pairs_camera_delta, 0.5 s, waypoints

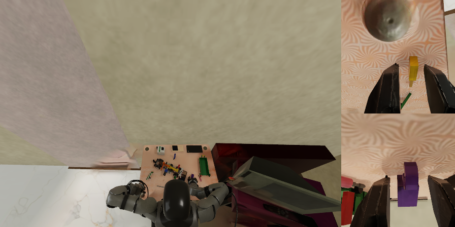R 170 509 1055, 11 2 99, -98 -19 11, 35. L -209 557 1003, 6 43 90, -95 -26 19, 22. Camera 1145, 2 -64 -77

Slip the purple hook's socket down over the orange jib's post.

R: position x=+1 y=-2 z=+2 rotation rx=+0.0 ry=+0.5 rz=+0.1 grip=-1 | L: position x=-1 y=+1 z=+0 rotation rx=-0.1 ry=-0.2 rz=+0.0 grip=+1
